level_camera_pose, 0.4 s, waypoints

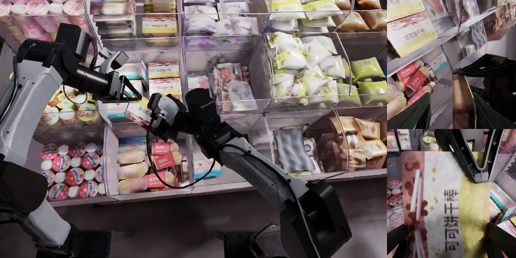R -84 580 287, -86 37 34, 30 -16 94, 74. L -134 549 326, 73 69 6, 67 -69 -28, 43. Camera 971, 6 92 39, 100 -7 0
R479645322414537534530484594074 L466637331573569506567431472043

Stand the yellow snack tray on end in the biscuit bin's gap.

R479645322414537534531484594068 L468635330574567507565430471009
